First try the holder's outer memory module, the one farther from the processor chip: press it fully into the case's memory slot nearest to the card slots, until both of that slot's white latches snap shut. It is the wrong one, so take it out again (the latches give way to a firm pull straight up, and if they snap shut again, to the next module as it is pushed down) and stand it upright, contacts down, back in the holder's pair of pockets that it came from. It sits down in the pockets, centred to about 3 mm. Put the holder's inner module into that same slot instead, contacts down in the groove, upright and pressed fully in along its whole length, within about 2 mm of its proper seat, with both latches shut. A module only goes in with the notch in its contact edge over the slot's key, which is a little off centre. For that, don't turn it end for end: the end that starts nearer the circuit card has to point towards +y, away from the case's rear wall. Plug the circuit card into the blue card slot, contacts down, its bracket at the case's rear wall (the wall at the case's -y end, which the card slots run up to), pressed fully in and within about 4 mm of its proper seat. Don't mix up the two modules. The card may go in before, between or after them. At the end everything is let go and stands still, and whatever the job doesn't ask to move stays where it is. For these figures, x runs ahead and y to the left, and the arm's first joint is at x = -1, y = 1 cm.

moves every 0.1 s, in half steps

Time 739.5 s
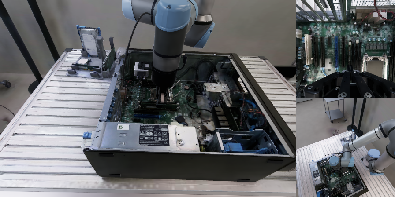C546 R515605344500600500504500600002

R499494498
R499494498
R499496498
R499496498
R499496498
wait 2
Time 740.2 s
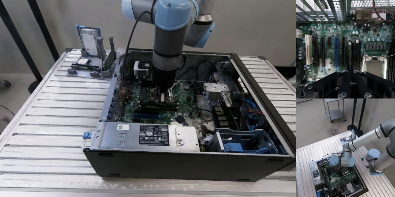C546 R515604344500600500504500600002

R499496498498500496498
R500494500498500492498
R500494500499500489498
R502492499500500487498
R502490499499500485498
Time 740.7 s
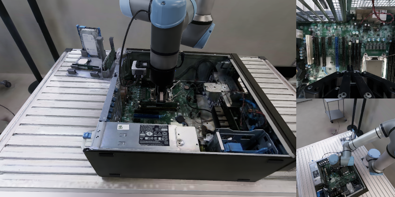C546 R515603344504600499504500600002

R502490499499500485498
R500486500499500489498
R500484500499500494498
R500476500
R500470500
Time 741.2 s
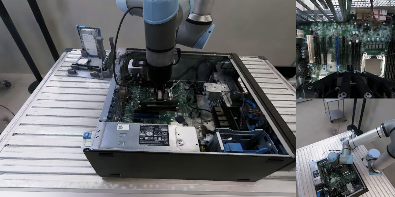C546 R515601344509600499504501600002

R500452500501498502498
R501436502502500504498
R498408505503500510498
R495382507502500513498
R476360518501500515498
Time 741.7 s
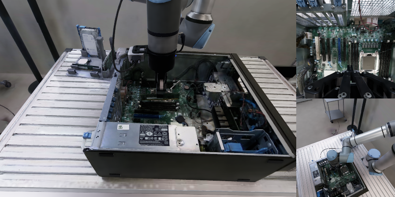C546 R515591344507600499504501600002

R459346531501500517498
R432350548502502514498
R408360562503504510498
R390372575502506508498
R411408560502504504498
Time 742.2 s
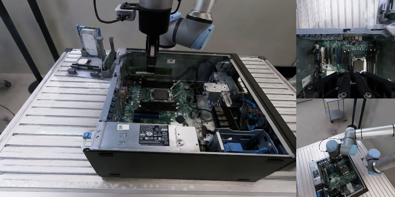C546 R504567350500600499506501600002

R405414565502504504498
R398416569502504504498
R386410577502506504498
R375404582502506504498
R369400587502506504498
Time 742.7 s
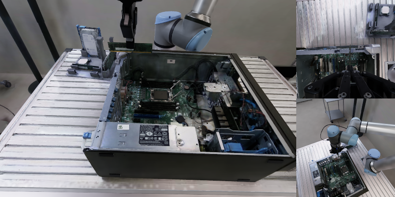C546 R488554360498600499508501600002

R399422568
R398422569501504502498
R396420570501506502498
R384412578501506502498
R375404582501506502498
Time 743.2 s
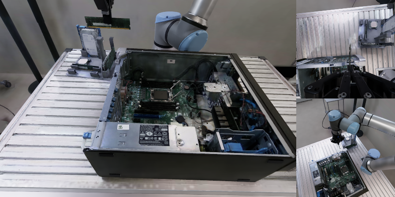C546 R471540371497600499511501599002

R379408580503506501498
R386414577
R416438556
R445460537
R468480522
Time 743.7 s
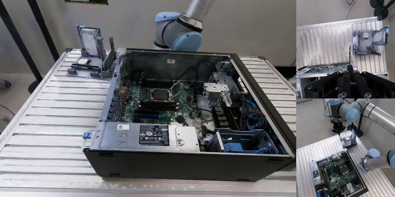C546 R456529381496600500513500599002

R484492512
R492498506
R497502504
hold
hold
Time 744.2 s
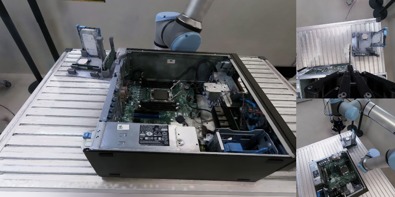C546 R454528382496600501513500599002

R504502498
R504502498
R504502498
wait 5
R491510500
R469536499
R437578503
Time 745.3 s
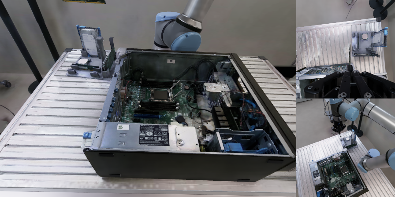C546 R454530382496600501513500599002

R405628510
R381678519
R370720533
R399682530
R408702544
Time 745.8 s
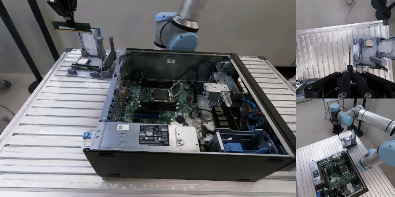C546 R437554384496600501513500599002

R422714555
R433732568
R449736573
R469720575
R485686567
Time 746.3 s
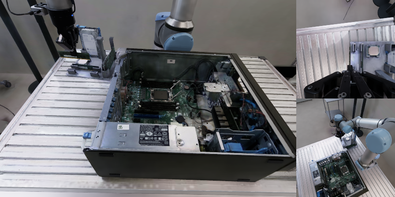C546 R428587394496600501513500599002

R498638552
R501590535
R503552521
R501528511
R501514506
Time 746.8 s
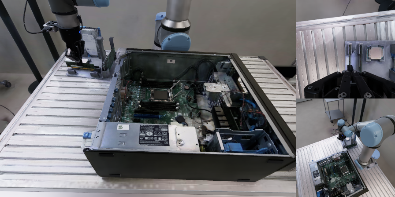C546 R428600399496600501513500599002

R500506504
R501504502
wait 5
R500500500
R500502500
R500504500
R500504500
R500506500
R500506500
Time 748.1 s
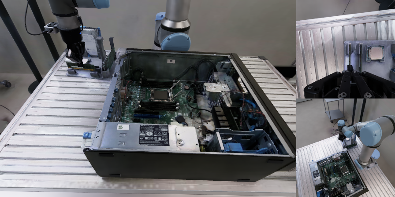C546 R428602399496600501513500599002

R500508500
R500506500
R500506500
R500506500
R500508500
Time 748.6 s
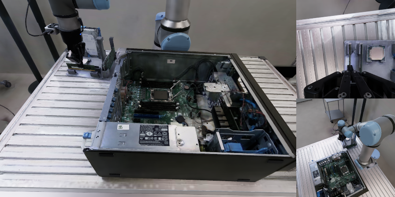C546 R428603399496600501513500599002

R500508500
R500506500
R500506500
R500506500
R500508500
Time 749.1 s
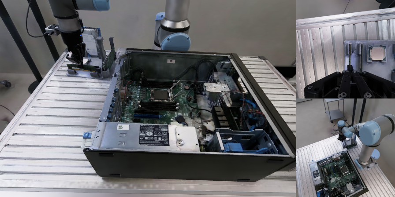C546 R428604399496600501513500599002

R500508500
R500508500
R500506500
R500506500
R500506500
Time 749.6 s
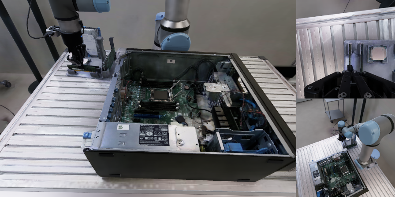C546 R428605399496600501513500599002

R500508500
R500508500
R500508500
R500508500
R500506500
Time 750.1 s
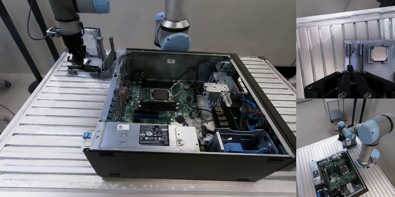C546 R428606399496600501513500599002

R500506500
R500506500
R500506500
R500508500
R500508500
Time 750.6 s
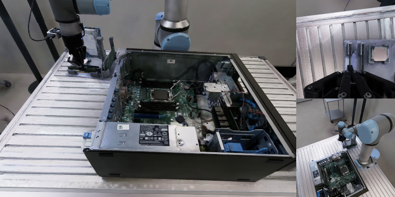C546 R428607399496600501513500599002

R500508500
R500506500
R500506500
R500508500
R500508500
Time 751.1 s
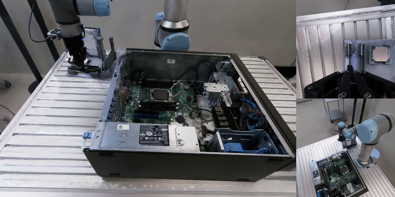C546 R428608399496600501513500599002

R500506500
R500506500
R500506500
R500504500
R500504500
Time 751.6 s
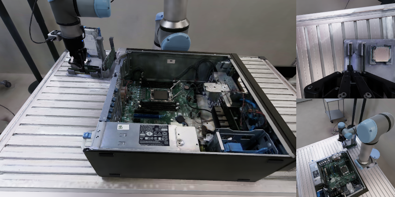C546 R428609399496600501513500599002

R500504500
hold
hold
hold
hold
hold
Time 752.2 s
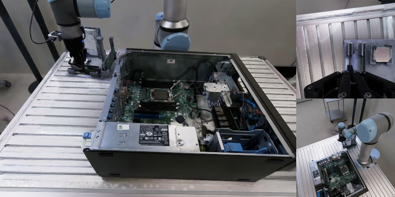C546 R428610399496600501513500599002

R500500500500502500522
R500500500500502500522
R500498500500502500522
R500498500500502500522
R500498500500500500512
